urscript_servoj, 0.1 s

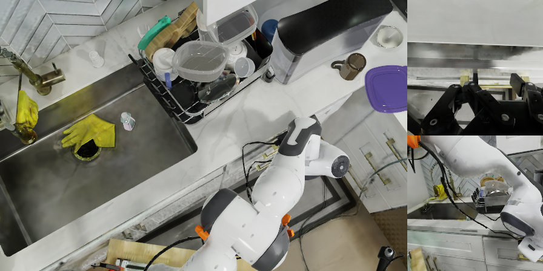R joints -33 32 -1 -110 58 142 60, 585 -291 150, 43 33 -84, 64 -77 1, 58. Camera 151 -42 1692, 25 4 -97, 15 -99 0
servoj([-0.5695, 0.5581, -0.0107, -1.9273, 1.0037, 2.4701, 1.0493])
rq_move(86)

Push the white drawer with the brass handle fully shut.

servoj([-0.5660, 0.5532, 0.0039, -1.9209, 1.0121, 2.4626, 1.0850])
rq_move(87)
